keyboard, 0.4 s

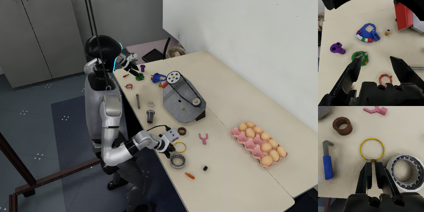R 66 846 631, 60 73 34, 49 1 -87, 7. L -135 780 1174, 71 70 10, 15 -1 -99, 66. Camera 863, 0 67 74, 100 0 0

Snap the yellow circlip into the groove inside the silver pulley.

R> r19 s2 x7 L> x1
